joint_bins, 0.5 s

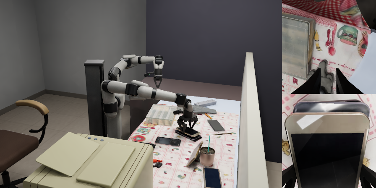R joints -99 45 -93 -57 12 -40 -75, 523 -294 41, 1 0 -100, 76 65 1, 74. L joints -94 72 -65 -102 29 -71 -97, 354 166 172, -1 -21 -98, 8 97 -21, 17. Torso joints 399. Base. Camera 264 -1808 829, -2 94 -34, 100 2 0

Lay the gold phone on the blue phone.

131 128 126 128 125 128 133 173 128 128 128 128 128 128 128 52 128 128 128 128
